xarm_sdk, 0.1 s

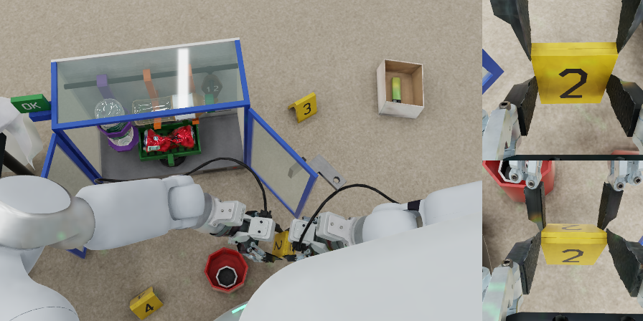R 274 -82 116, 24 47 -85, 89 -45 0, 58. L 280 -72 80, -33 -64 -70, -89 45 0, 58. Camera 103 66 1172, 34 -9 -94, -25 -97 0
right.set_servo_cartesian([274.4, -82.1, 116.2, 179.8, -31.9, 63.5])
right.set_gripper_position(486)
left.set_servo_cartesian([279.7, -71.6, 80.0, 179.9, -46.0, -116.8])
left.set_gripper_position(485)

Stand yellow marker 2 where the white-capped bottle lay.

right.set_servo_cartesian([274.4, -82.1, 116.2, 180.0, -31.9, 63.3])
right.set_gripper_position(633)
left.set_servo_cartesian([280.5, -70.9, 79.4, 180.3, -45.9, -117.2])
left.set_gripper_position(139)
